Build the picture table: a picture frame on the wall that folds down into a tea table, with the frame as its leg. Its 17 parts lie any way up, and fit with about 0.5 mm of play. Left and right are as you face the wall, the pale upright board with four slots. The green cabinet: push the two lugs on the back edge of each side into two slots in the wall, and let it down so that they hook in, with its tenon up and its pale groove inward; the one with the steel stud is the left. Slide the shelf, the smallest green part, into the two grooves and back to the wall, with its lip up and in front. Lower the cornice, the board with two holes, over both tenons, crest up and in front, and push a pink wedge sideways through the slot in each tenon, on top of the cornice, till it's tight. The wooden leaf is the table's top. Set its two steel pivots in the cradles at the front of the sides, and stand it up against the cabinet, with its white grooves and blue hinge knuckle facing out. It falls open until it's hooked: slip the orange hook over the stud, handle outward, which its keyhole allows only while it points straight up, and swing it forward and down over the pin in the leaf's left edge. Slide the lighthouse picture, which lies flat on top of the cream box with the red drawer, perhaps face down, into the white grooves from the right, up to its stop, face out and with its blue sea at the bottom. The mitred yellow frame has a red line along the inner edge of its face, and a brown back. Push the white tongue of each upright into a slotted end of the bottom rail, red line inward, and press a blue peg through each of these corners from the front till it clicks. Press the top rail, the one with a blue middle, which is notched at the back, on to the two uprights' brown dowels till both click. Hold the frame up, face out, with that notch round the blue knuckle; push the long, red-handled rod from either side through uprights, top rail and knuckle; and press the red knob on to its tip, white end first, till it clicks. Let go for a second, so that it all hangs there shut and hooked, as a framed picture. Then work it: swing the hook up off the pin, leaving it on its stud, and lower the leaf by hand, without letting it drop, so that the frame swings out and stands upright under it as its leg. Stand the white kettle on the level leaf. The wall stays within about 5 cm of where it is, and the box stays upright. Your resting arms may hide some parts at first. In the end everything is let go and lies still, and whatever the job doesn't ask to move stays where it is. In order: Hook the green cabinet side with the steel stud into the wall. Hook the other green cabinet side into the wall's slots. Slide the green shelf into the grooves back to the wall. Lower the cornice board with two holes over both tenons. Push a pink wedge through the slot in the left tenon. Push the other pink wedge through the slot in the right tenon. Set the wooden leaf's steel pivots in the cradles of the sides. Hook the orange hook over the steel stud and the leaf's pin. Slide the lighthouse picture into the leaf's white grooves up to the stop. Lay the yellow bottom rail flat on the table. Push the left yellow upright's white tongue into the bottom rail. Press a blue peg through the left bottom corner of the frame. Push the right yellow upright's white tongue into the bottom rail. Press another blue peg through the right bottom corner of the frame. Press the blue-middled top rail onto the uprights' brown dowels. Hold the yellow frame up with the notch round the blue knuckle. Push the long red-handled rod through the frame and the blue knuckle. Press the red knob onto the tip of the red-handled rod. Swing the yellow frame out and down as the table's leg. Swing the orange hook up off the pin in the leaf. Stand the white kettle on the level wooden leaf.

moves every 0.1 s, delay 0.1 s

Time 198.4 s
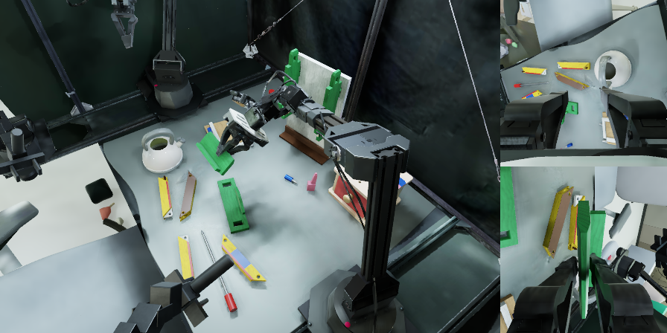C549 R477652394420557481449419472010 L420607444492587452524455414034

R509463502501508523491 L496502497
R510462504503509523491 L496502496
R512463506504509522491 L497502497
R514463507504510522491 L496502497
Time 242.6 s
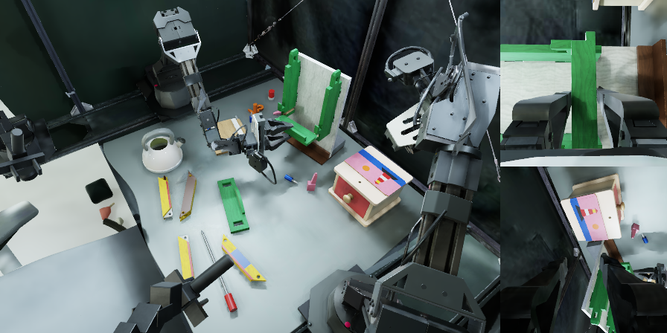C549 R576609360515588544408529474031 L529663428597501524501400501025

R502501502 L504500507
R502501501 L504501507
R502501502 L504500507
R501501502 L502500505
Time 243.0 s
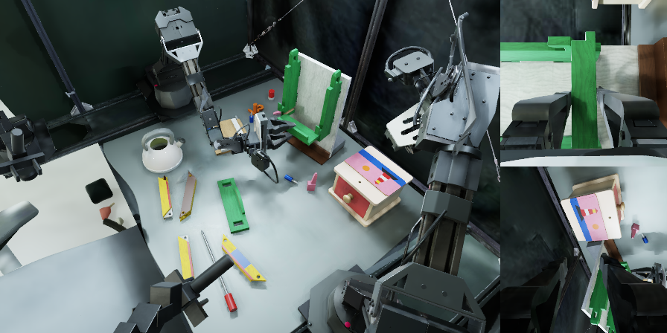C549 R576609360515588544408529474031 L531664430597501524501400501025

R501501502 L501499505
R501501502 L501500506
R501501502 L500500505
R501501502 L500500505
R501501502 L500499505
R502501501 L500499506
R502501502 L500499505
R501501502 L500500505
R501500502 L500500506
R501501502 L500500505
R501501502 L500500506
R502500502 L500499505
R501501502 L500500505
R502501502 L500500505
R502501502 L500499505
R502501502 L500499506
R501501501 L500500506
R501501502 L501499506499499501490
R501501502 L501498507
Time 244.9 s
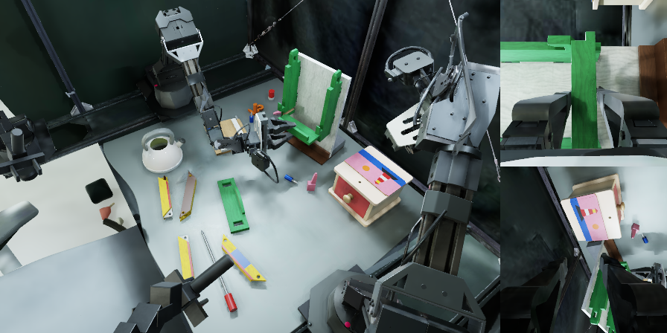C549 R576609360515588544408529474031 L531664430597501523501400501025

R502501502 L501499507
R502500502 L502499507
R501500502 L501499507
R501501502 L501498506
R502501502 L501498507
R501501501 L501498506
R502500502 L501498507
R501501502 L501499507
R501501502 L501498506
R501501501 L501498507
R501501502 L501498507
R501501502 L501499507
R502501502 L501498507
R501501502 L501498506
R502501502 L501499506
R502501501 L501499506
R502501502 L501498507
R501501502 L503497508
R501501502 L505498511
R501501502 L507498512
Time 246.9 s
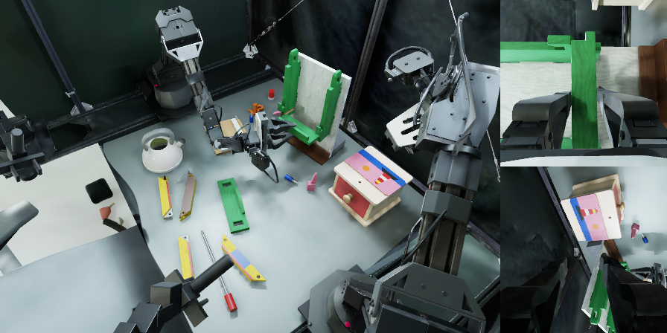C549 R576609360515588544408529474031 L531664430597501523501400501025

R502501502 L508497514
R501501502 L510498515
R501501502 L511497517
R502501501 L511498517499497500490
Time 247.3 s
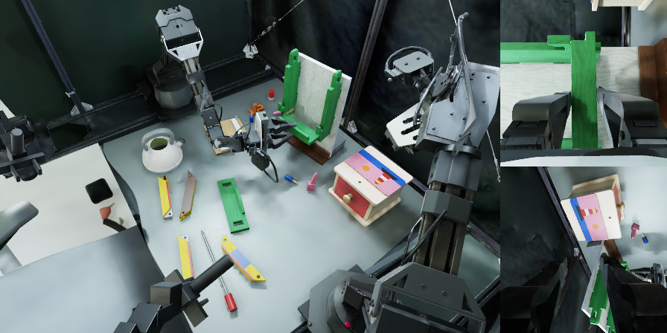C549 R576609360515588544408529474031 L531664430598501522501400500025

R502501502 L509498516499497500490
R501501501 L508497515498497500490
R501501502 L508497515498497500490
R501500502 L508497515498496500490
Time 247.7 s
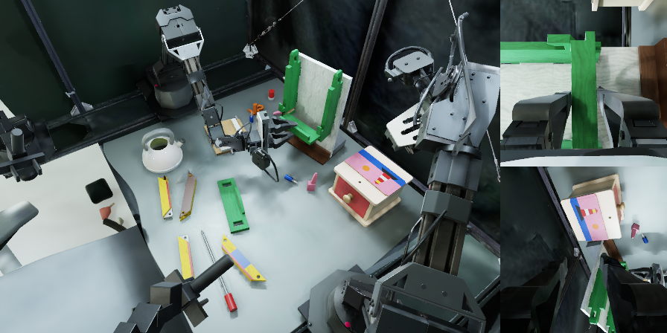C549 R576609360515588544408529474031 L532664430598501521501400500025

R501501501 L508498515499496500490
R501501502 L508498515499496500490
R502501502 L508498514498496500490
R501501502 L508498515499496500490
R501501502 L508498514499497500490
R501501502 L508497514498497500490
R501500502 L508498514498496500490
R501501502 L508498515499496500490
R502502502 L508498514499497500490
R501501501 L508498514498496500490
R501501501 L506498513499496500490
L504498510499495500490
R501501502 L503498509499495500490
R501501502 L501498506499495500490
R502500502 L498499502499496500490
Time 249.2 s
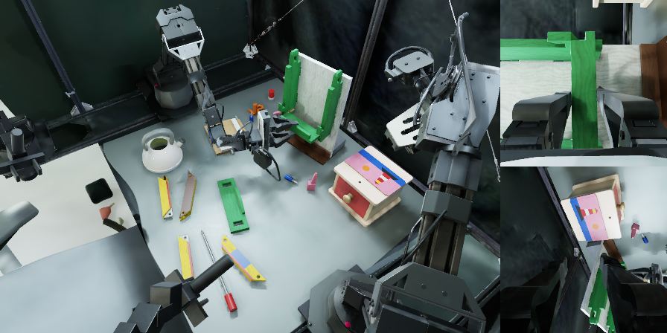C549 R576609360515588544408529474031 L532663431597502524501400501025

R502501502 L497499501499496500490
R502501501 L496499501499497499490
R501501502 L496499501
R501501502 L497499501
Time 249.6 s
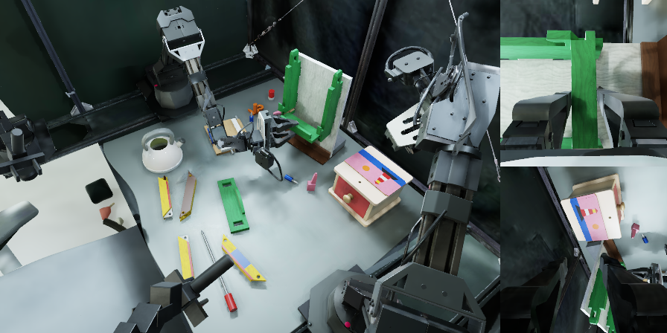C549 R576609360515588544408529474031 L533663431597501526501400501025

R501501502 L496500502
R501501502 L496499501
R501501502 L496499501
R502501501 L497498501
R502501502 L496500501
R501501501 L496499501
L497499502
L496499501
R501500501 L497499501
L497499502
L497499502
L496499501
L496499501
L496500501
L496499501
L497500502
L497499502
L497499501
L499499504
L501499506
L501499506
L502500508
L504500510
L505500510
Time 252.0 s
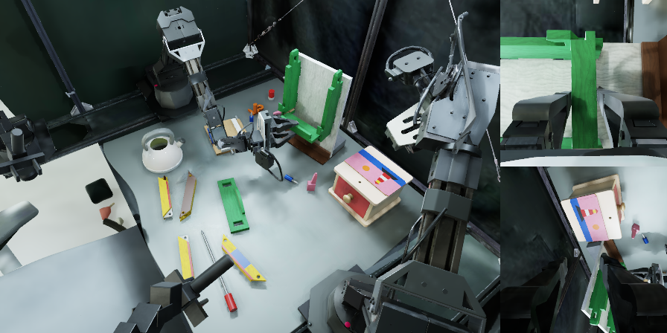C549 R577609360515589544408529474031 L533663431597501526501400501025

L506500512
L507500513
L508499513
L507499513
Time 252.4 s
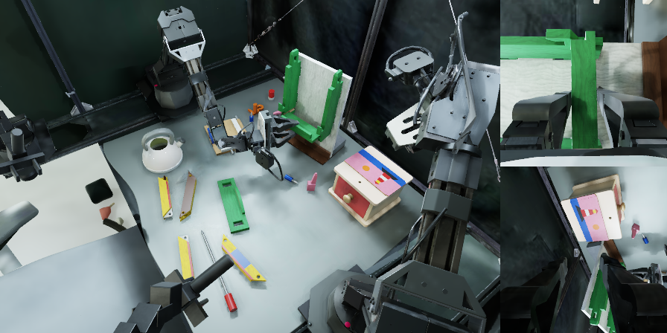C549 R577609360515589544408529474031 L533663432597500525500400501025

L507499513
L507499513499497501490
L507499514499497501490
L507499513499497501490
L507499513499497501490
L507499513499497500490
L507499513499497501490
L507499513499497501490
L507499513499497501490
L507499513499497500490
L507499513
L507499513
L507499513
L507499513499497500490
L506498513
L506499512
L506499512
L506499512
L506500512
L506499512
L506499512
L506499512
L505499511
L506499512
L506498512
L506499512
L506499512
L506500512499497500490
L505500511499497500490
L504501511498497500490
L505501510498497499490
L505502511498497499490
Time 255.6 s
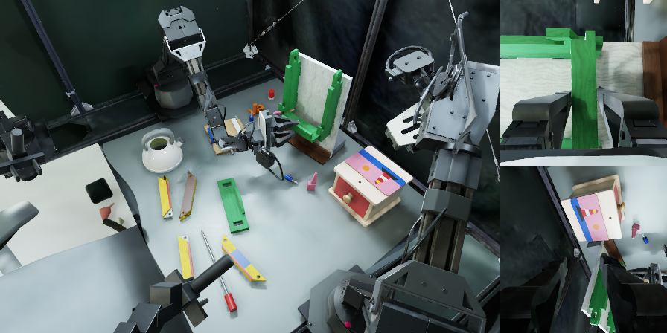C549 R577609360516589544408529474031 L533663432597501525500400501025

L504503511498496499490
L504501511498496499490
L504502510498496500490
L504502510498497500490
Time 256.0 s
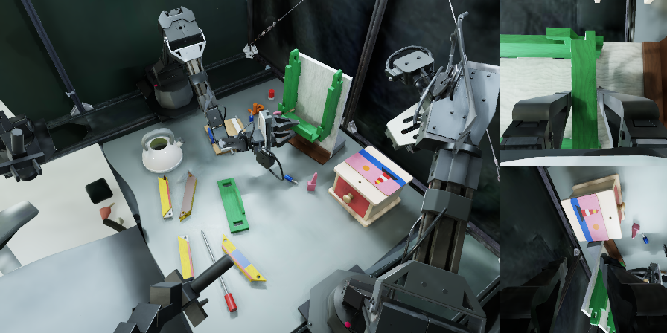C549 R577609360515589544408529474031 L533663432597500525500400502025

L504502510498497500490
L504501510498497500490
L504502510498497500490
L504501510498497499490
L504501510498497499490
L504501510498496500490
L504502510499497500490
L504501510499497500490
L504501510499497500490
L504502510499497500490
L504502510499497500490
L504502510499497500490
L504502510499497500490
L504502510499497500490
L504502511499497500490
L504502510499497500490
L504502510499497500490
L504502510499497500490
L504501510499497500490
L504501511500496501490
L505499511500497501490
L505499511501497502490
L505498511501497502490
L505497511501497502490
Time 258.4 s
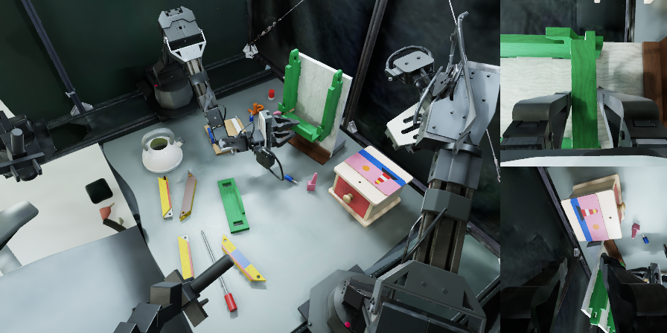C549 R577609360515589544408529474031 L533664432597501525500400502025

L505497512501497502490
L505496511501497502490
L505497512501497502490
L505498512501497501490
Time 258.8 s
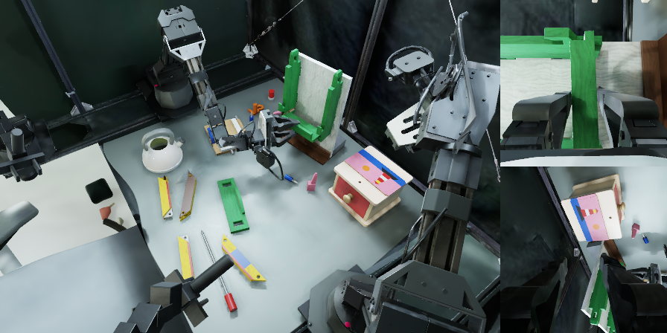C549 R577609360515589544408529474031 L533663432597502526502400501025

L505497511501497500490
L505497511500497500490
L505497511500497500490
L505497512500497500490
L505497511501497500490
L505497511500497500490
L505497511500497500490
L505498512501497501490
L505497512500497500490
L505497512500497500490
L505497511500497500490
L505497511500497500490
L505498512500497500490
L505497511500497500490
L505497511500497500490
L505497511500497500490
L505497512500497500490
L505497511500497500490
L505497511500497500490
L506498513
L507497513499498500490
L508498514498498500490
L509499515497498500490
L508498514497498499490
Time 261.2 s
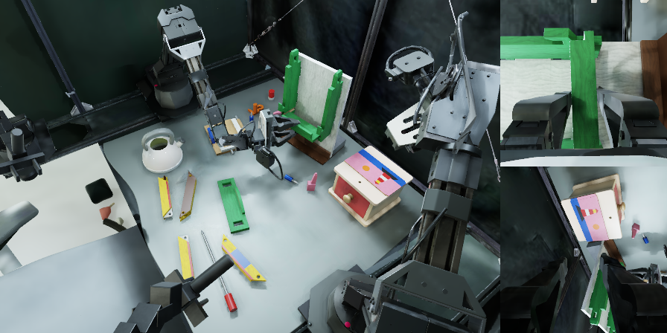C549 R577609360515589544408529474031 L534663432597503525503400501025

L508498515498497499490
L508498514498497500490
L509499515498497500490
L508498514498497500490
L508497514498497500490
L508498515498497500490
L508498514498497500490
L509498514498496500490
L508498515498496499490
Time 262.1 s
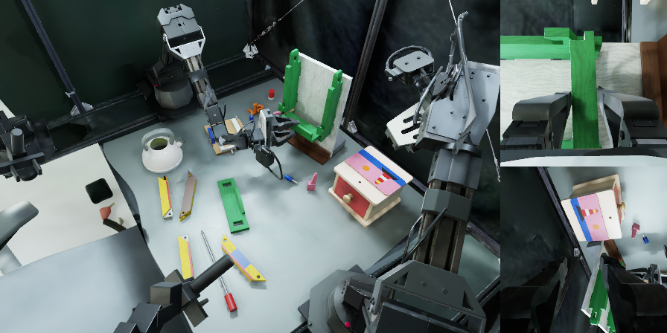C549 R577609360515589544408529474031 L534663432597503524502400502025

L508498515498496500490
L509498514498496500490
L508499515499496500490
L508498515499496500490
L508499515498496500490
L509498514498497500490
L508497514498497499490
L508498515499496500490
L508499514498496500490
L508499515498496500490
L508499514498496500490
L507499514499496500490
L506499513499497500490
L505499513499497500490
L504499513499497500490
L503498512499497499490
L502498511
L501498511
L500499510
L500499510
L501498511
L501499511
L500499510
L501498510
L501498510
L501498510
L501498510
L501499511
L500498510
L501499511
L501498511
L500499510
L501498510
L501498511
L500499510
L501498510
L500498510
L501499510
L501498510
L500498510
L501498510500498499490
L501498510
L501497511
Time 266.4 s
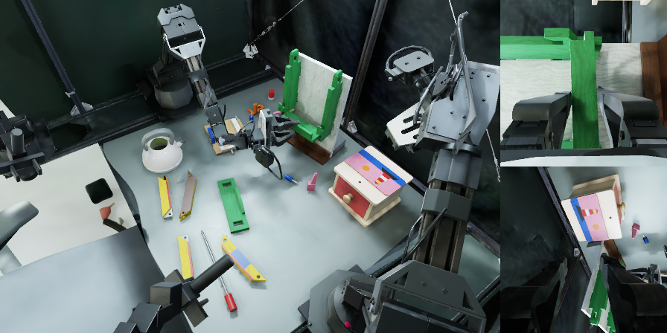C549 R577609360516589544408529474031 L534664432597502523502400501025

L501498511
L501497512
L501497511
L501496512
L502496512
L502495512499498500490
L502496512
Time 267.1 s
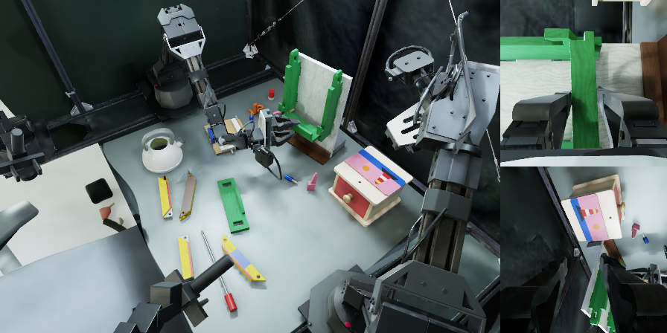C549 R577609360516589544408529474031 L534664432598502522502400500025

L502496513
L502495513499497500490
L502495512499497500490
L502495512499497500490
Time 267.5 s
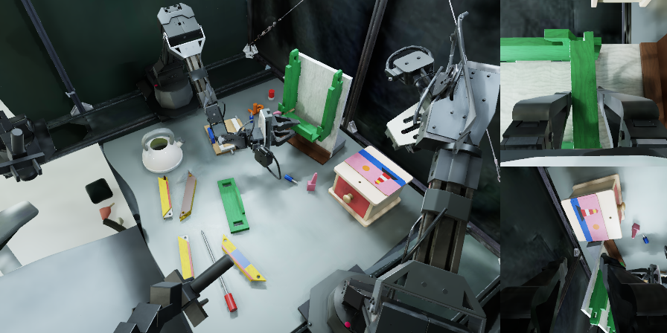C549 R577609360516589544408529474031 L534664432598502521502400500025

L502494512499496499490
L503495513499496499490
L502495512499496499490
L502495512499496499490
L502495513499496499490
L503495513499496499490
L502496513500496499490
L503495513499496499490
L502495513499496499490
L502495512499496499490
L502495513499496499490
L502495512499496499490
L502495512499496499490
L502495513499496499490
L502496513500496499490
L503495513499496499490
L502495512499496499490
L501496509499497499490
L500497505
L498498502499498498490
L497499499498499498490
L495499497
L493499495
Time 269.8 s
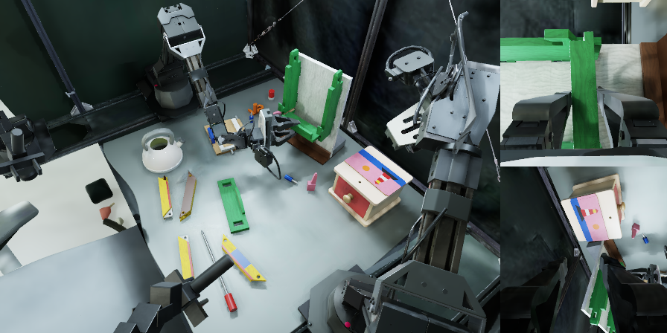C549 R577609360515589544408529474031 L534664432598502521502400500025

L492499495
L491499494
L489498492
L488499491
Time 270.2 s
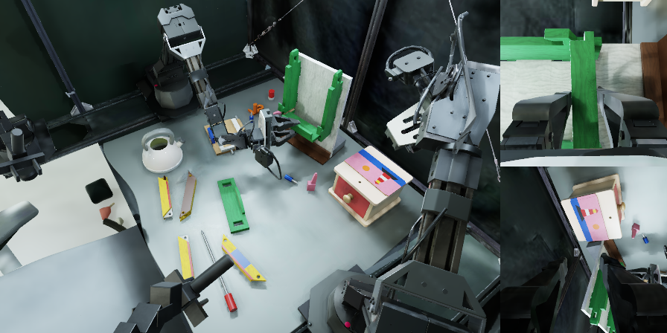C549 R577609360515589544408529474031 L534664432597502522502400501025

L486499490
L485499488
L485499487
L486499487
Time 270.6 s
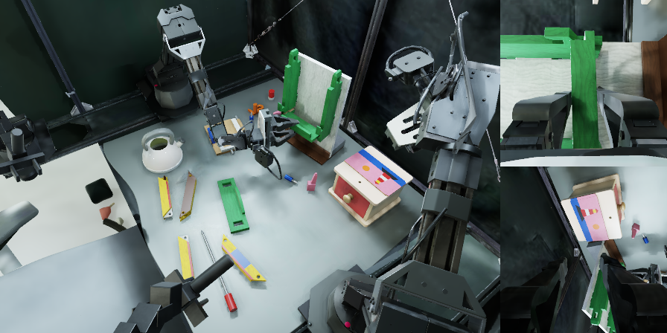C549 R577609360515589544408529474031 L533664432597502524501400502025

L487499487
L486499486
L487499487
L487499486
L487499486
L487499487
L487499487
L487500487
L487499487
L487499487
L487499487
L487500487
L487499487
L487499487
L487499487
L487499487
L487498487
L487499487
L487499487
L487499487
L487499487
L490500491
L492500495
L494500498
L495501501
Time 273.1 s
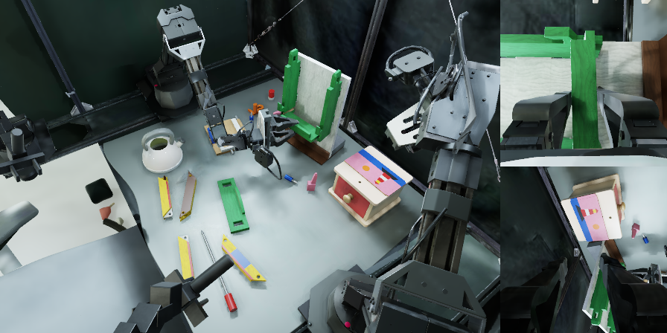C549 R577609360515589544408529474031 L533664432597501523501400501025

L497501502
L498500503499500500490
L499500506
L500502509
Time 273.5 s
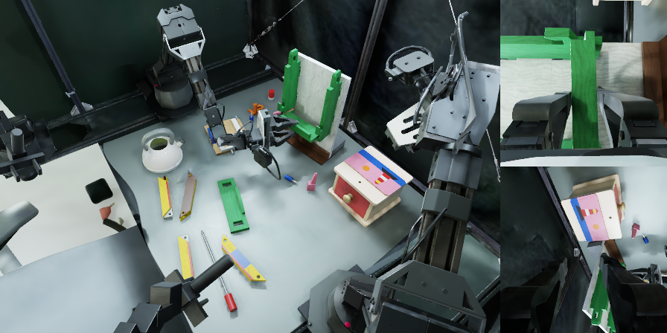C549 R577609360515589544408529474031 L533664432598500522500400501025

L501501508
L501502508498498500490
L500503508498498500490
L500503508497498500490
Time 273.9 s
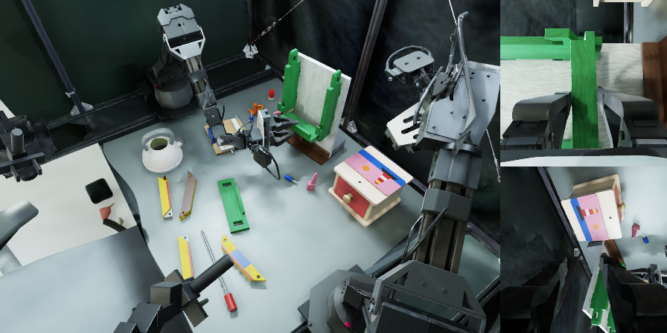C549 R577609360516589544408529474031 L533664432598500521500400501025

L501503509497498500490
L500503508498498500490
L500503508498498499490
L500504508498498499490
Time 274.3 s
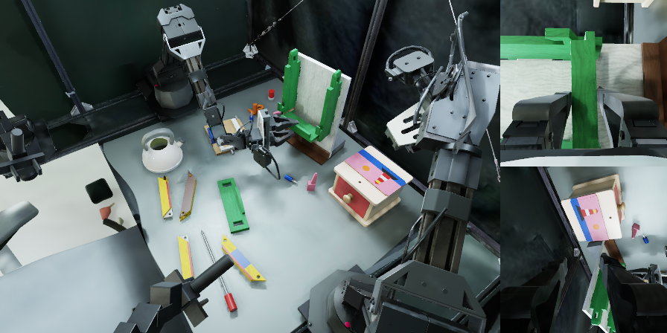C549 R577609360516589544408529474031 L533664432598500521500400501025

L500504509498497500490
L500504508498497500490
L500503508498497500490
L500505508
L500504508498497500490
L500504508498498500490
L500503508498497500490
L501503508498497500490
L500504508498497500490
L500504508498497500490
L500504508498497500490
L500504509499497500490
L500504508
L500504508498497500490
L500504508498497500490
L500504508498497500490
L500504508498497500490
L500503508498497500490
L500504508
L500503507
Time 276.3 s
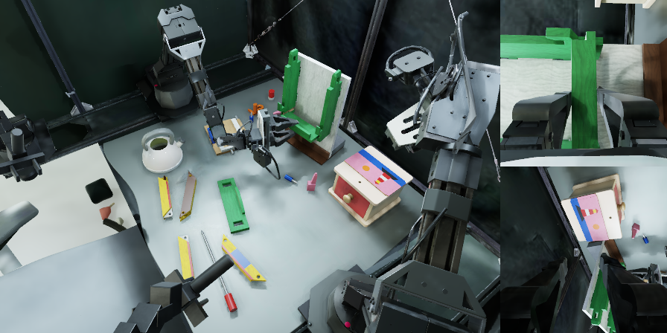C549 R577609360516589544408529474031 L533664432598499521499400502025

L501503508
L500504508
L500504507
L501504508
L501501508499497502490
L501498508500497503490
L500496508501497504490
L500495508501497504490
L501495508501497503490
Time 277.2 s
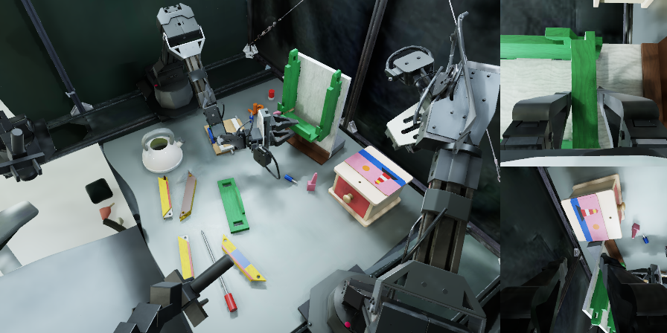C549 R577609360516589544408529474031 L533664432598502521502400502025

L501494508501497502490
L501493508501497501490
L501493508500497501490
L501493508500497501490
